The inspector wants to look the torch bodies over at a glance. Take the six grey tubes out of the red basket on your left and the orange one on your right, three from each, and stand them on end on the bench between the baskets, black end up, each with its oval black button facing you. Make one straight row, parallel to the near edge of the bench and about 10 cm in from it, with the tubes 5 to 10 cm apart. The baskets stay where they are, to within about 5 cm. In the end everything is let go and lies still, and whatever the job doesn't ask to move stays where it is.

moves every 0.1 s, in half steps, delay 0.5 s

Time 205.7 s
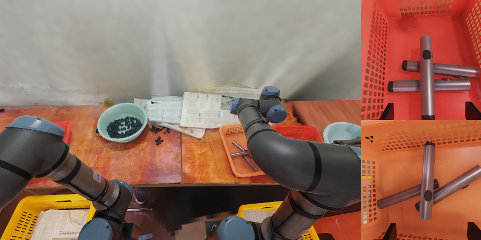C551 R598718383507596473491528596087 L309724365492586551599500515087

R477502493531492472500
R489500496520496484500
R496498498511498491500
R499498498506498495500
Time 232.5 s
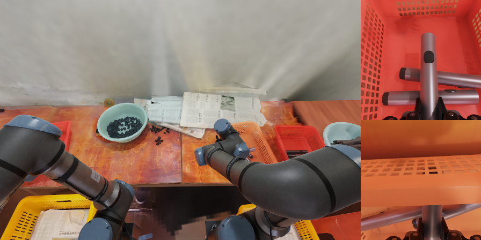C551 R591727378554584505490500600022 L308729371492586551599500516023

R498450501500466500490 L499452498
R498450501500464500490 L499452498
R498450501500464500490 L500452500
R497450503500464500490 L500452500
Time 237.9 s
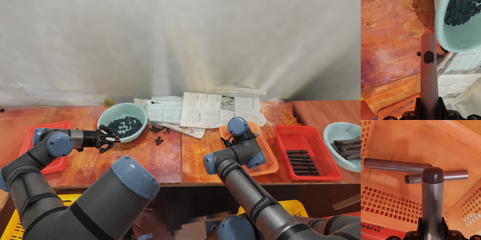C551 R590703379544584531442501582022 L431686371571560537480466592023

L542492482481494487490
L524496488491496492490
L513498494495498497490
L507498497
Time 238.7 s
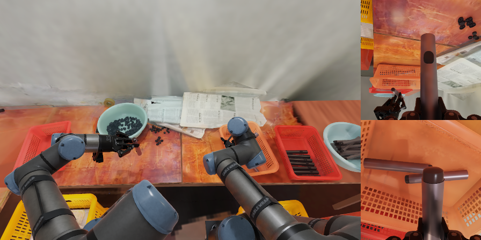C551 R590703379544584531442501582022 L452682363580551531464500593023

hold
hold
hold
hold
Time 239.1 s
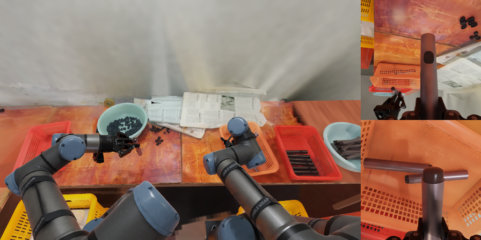C551 R590703379544584531442501582023 L452682363580551531464500593023

L498512501
L498524501
L498534501
L498542501
L500546500
L500548500
L500550500
L500542500
L500542500
L500542500
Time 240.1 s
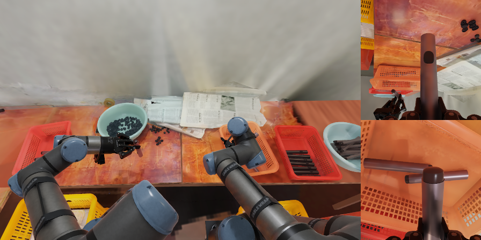C551 R590703379544584531442501582023 L452686363580551531464500593023

L498546501
L498548501
L498550501
L500550500
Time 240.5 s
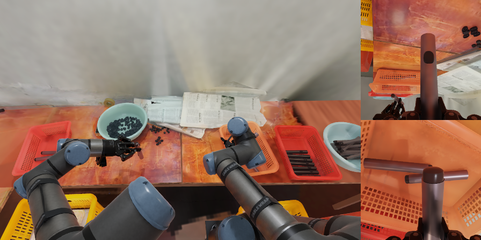C551 R590703379544584531442501582023 L452691363580551531464500593023

L500550500
L500542500
L500542500
L500542500
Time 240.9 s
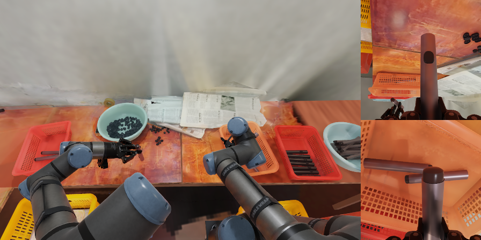C551 R590703379544584531442501582023 L452697363580551531464500593023

L500546500
L500548500
L498548501
L498550501
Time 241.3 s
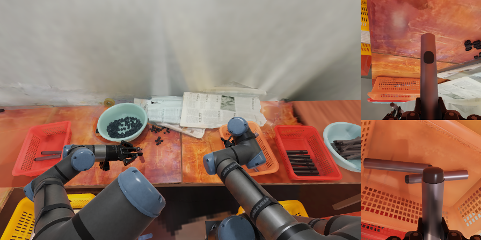C551 R590703379544584531442501582023 L452702363580551531464500593023

L498550501
L500540500
L500534500
L500528500
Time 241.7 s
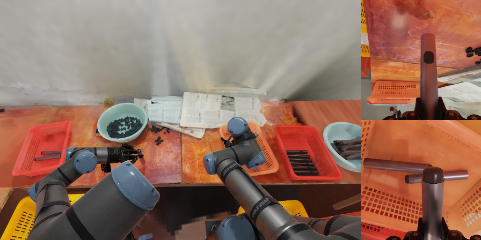C551 R590703379544584531442501582023 L452707363580551531464500593023

L500522500
L500518500
L500512500
L500508500
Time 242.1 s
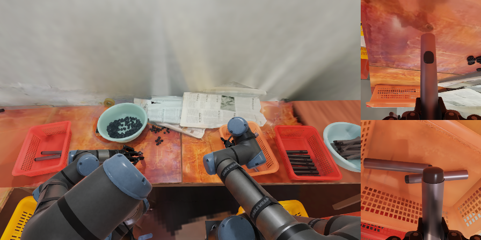C551 R590703379544584531442501582023 L452713363580551531464500593023

L500506500
L500504500
L500504500500500500521
L500502500500500500521
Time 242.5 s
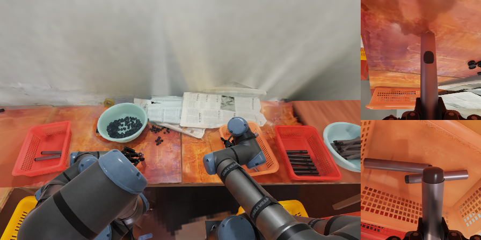C551 R590703379544584531442501582023 L452716363580551531464500593023

L500502500500500500521
L502502499500500500521
L500500500494500512518
L497496500489500527500
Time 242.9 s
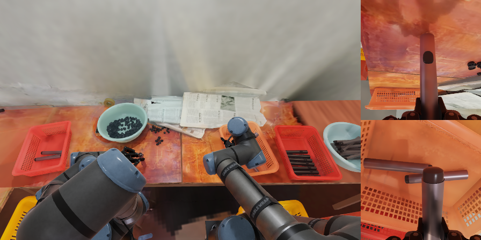C551 R590703379544584531442501582023 L452716363580551532463500593023

L497494500484500541500
L497492500481500549500
L494490502480500555500
L494490502478500556500
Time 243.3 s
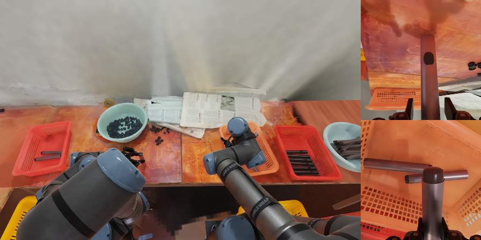C551 R590703379544584531442501582023 L452716363580551531463500593043

L493488503480500558500
L493488503480498558500
L493486503480498558500
L493486503480498558500
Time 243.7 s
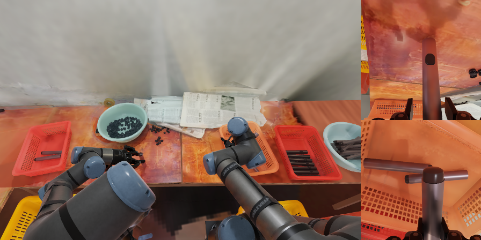C551 R590703379544584531442501582023 L453716362570566526464501593043

L493486503480500558500
L493484503481500559500
L494486502480500558500
L494486502480500558500
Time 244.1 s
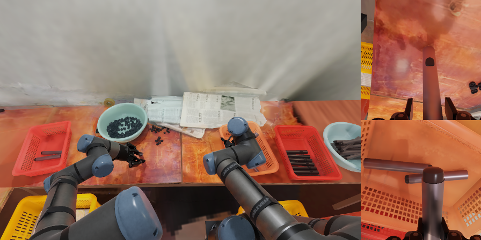C551 R590703379544584531442501582023 L452716362553583519464501593043

L494486502480500558500
L494484502480500558500
L494488502485500545500
L497490503491500530500
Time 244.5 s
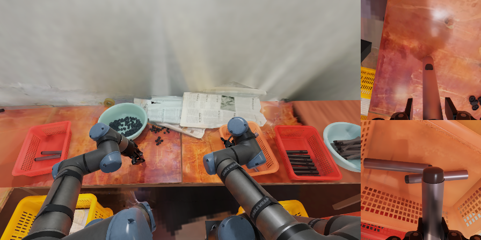C551 R590703379544584531442501582023 L451714362534593512464501593043

L497492503495500517460
L500494503499500508460
L500496503498500504460
hold
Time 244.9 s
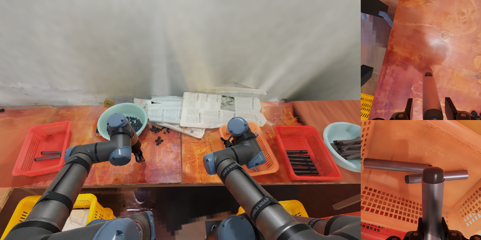C551 R590703379544584531442501582023 L451713362508600502464501593043

L500496503500500500469
L498494501500500500477
L498494501500472500478
L500496500500444500478
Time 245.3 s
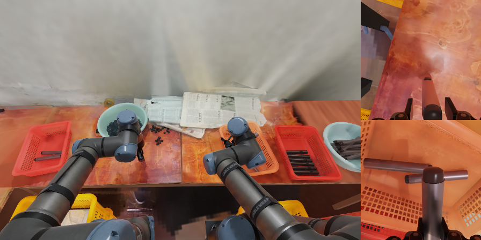C551 R590703379544584531442501582023 L450712362501600500464500593037

L500496500500404500490
L500498500502372499490
L500498500502350499490
L500500500502336499490
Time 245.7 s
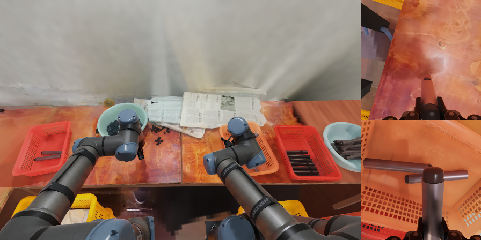C551 R590703379544584531442501582023 L450712362500600500463500593023

L500500500502346499490
L499500498500356500490
L499502498500396500490
L499504498500432500490
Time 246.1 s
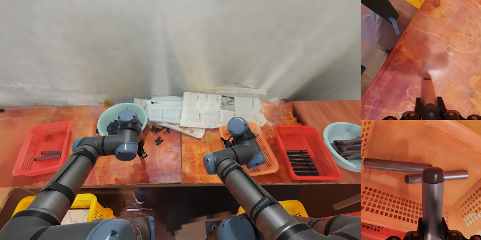C551 R590703379544584531442501582023 L450711362500600499429500570023

L499506498500462500490
L499508498500482500490
L499506498500492500521
L500506497500496500521
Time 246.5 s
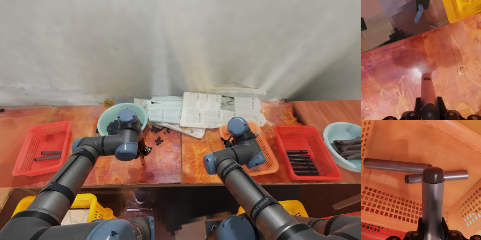C551 R590703379544584531442501582023 L450711362500600500402500521023

L500504497500498500521
L500504497500500500521
L500496497500500497518
L502488499
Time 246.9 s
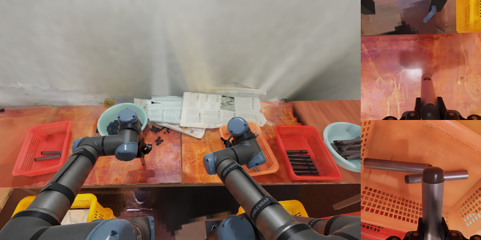C551 R590703379544584531442501582023 L450711362500600500400500499023

L500474500
L500462500
L500454503
L498450501
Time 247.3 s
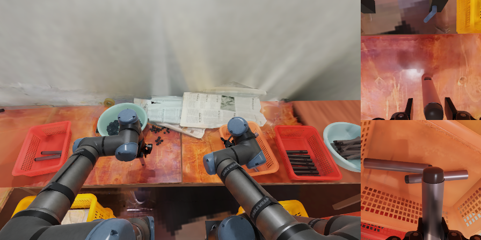C551 R590703379544584531442501582023 L450712362499600500400499498043

L498448501
L498446501
L498452501
L498464501
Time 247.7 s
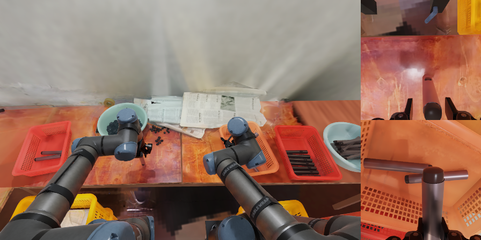C551 R590703379544584531442501582023 L451710362500600500400500498044

L500476503
L500486503
L500490503
L500494503
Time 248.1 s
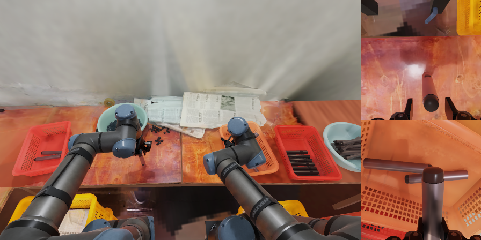C551 R590703379544584531442501582023 L451703362501600500400501498044

L498494501
L498496501
hold
hold
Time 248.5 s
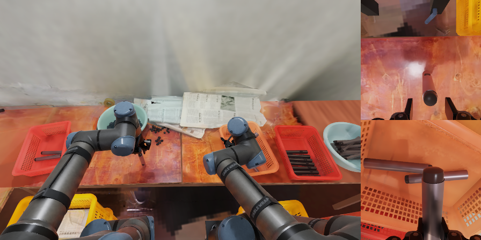C551 R590703379544584531442501582023 L450701362501600500400501498044

L498500501501530502500
L500500500501560502500
L500500500501606502500
L500500500500640500500
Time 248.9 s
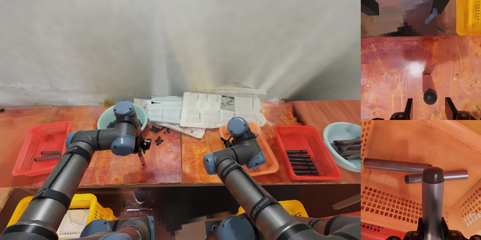C551 R590703379544584531442501582023 L450701362501600500400501498044

L502502499498666501500
L502502499498680501500
L502502499498688501500
L502504499500694500500
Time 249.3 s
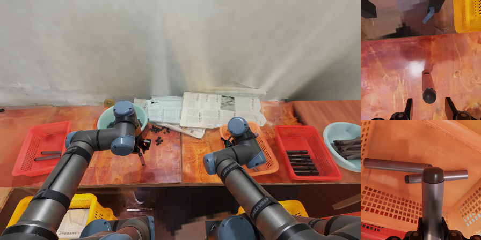C551 R590703379544584531442501582023 L450700362500600500400500509044

L502504499500698500500
L502504499500704500500
L502502499500710500500
L502502499500714500500
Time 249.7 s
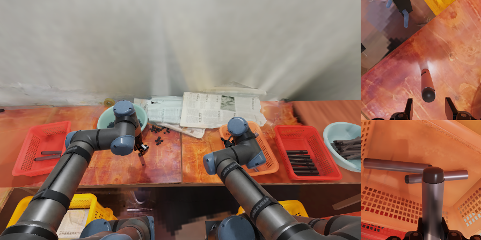C551 R590703379544584531442501582023 L450700362500600500424500565044

L502502499500720500500
L502504499500726500500
L502504499500714500500
L502504499500704500500
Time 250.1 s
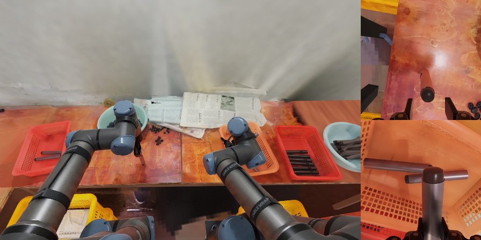C551 R590703379544584531442501582023 L450700362500600500495500600044

L502504499500662500500
L500504497500622500500
L500504497500582500500
L500504497500546500500
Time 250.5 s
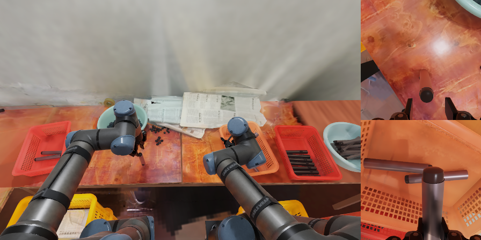C551 R590703379544584531442501582023 L450700362500600500555500584044

L500504497498522501500
L502504499498510501500
hold
hold
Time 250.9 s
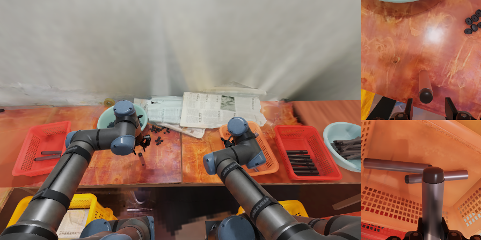C551 R590703379544584531442501582023 L450700362500600500596500529044

hold
hold
hold
hold
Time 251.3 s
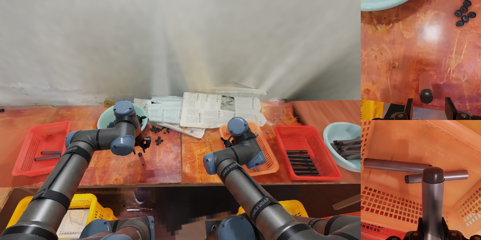C551 R590703379544584531442501582023 L450700362500600500598500519044

L497498503
L492496506502502499500
L487496513502506499500
L476494522502510499500
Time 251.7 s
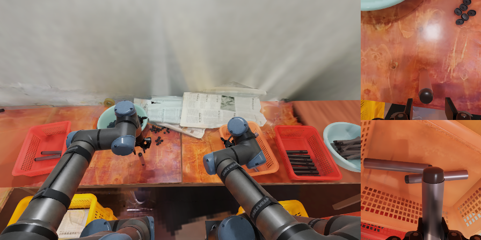C551 R590703379544584531442501582023 L450701362500600499598500518044

L467492532499514498500
L456492541499518498500
L444490548499522498500
L433490554497526497500
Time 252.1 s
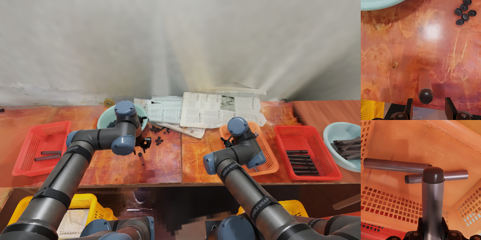C551 R590703379544584531442501582023 L450701362500600500598500518044

L421490561499530496500
L409490566499534496500
L397490570499538496500
L386490572499542496500
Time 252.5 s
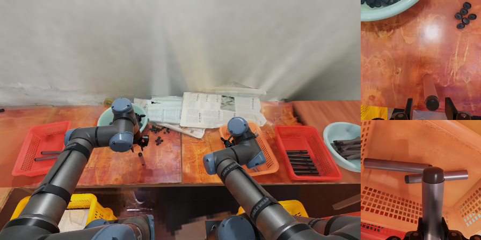C551 R590703379544584531442501582023 L447700366500600499599500513044

L374490574499544496500
L361492574501546494500
L349494571501548494500
L338496567502550493500
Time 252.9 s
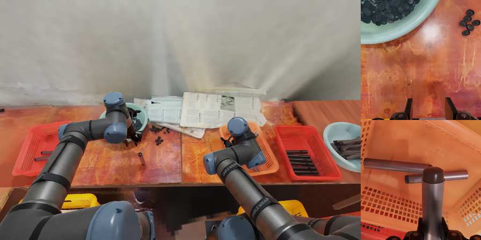C551 R590703379544584531442501582023 L438699373502600498600498501044

L329500562502552493500
L318502555502554493500
L310506548502554493500
L303508539504556492500
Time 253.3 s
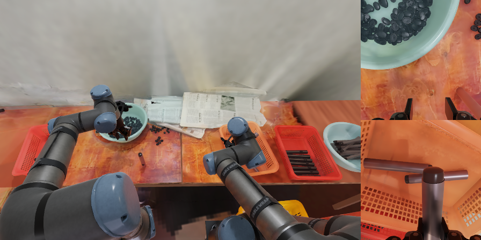C551 R590703379544584531442501582023 L421697383503600498598496481044

L295510530504556492500
L290514521505556491500
L286516509507556492500
L285520499507554492500
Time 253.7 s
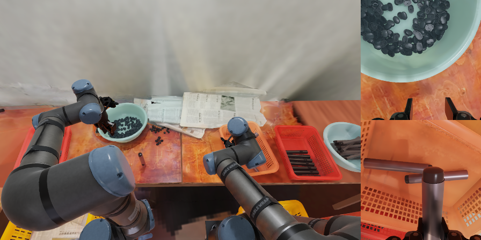C551 R590703379544584531442501582023 L404697390505600497593494463044

L287522488508554491500
L288524476509552492500
L291526468509552492500
L297528459511550494500
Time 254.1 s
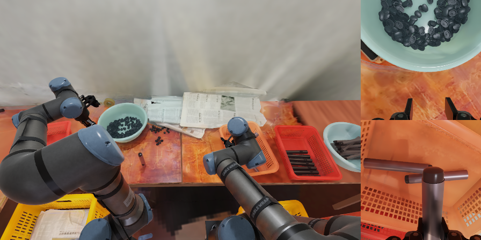C551 R590703379544584531442501582023 L376699394508600497579492440044

L303530451511548494500
L313530443511546494500
L322532439509544495500
L333530434509542495500
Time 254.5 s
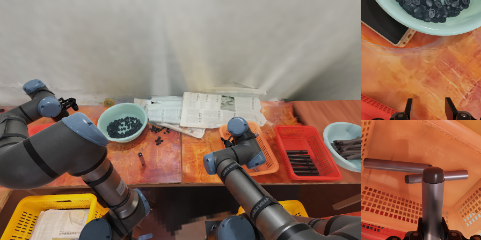C551 R590703379544584531442501582023 L354701393511599498566491425044

L345530433510540497500
L358528432510536497500
L373528435509532498500
L387526440509530498500
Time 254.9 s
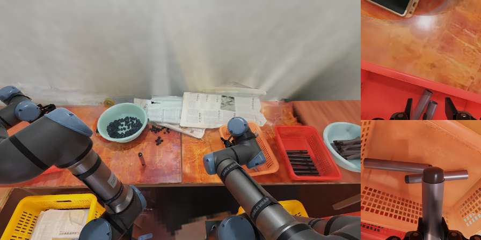C551 R590703379544584531442501582023 L328705387514599500547493412044

L403522444507526499500
L420518452506522498500
L437514461504516499500
L455510470504512499500
